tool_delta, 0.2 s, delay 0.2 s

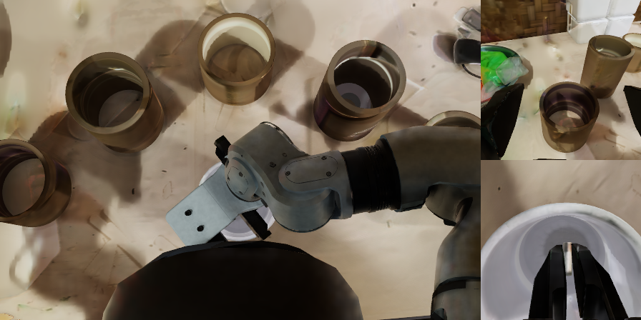R -12 675 63, -20 97 -16, -60 1 80, 5. L -279 529 30, 28 25 93, 96 -2 -28, 82. Camera 710, 0 99 17, 100 0 0

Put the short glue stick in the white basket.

R498497513501500500495 L500500500
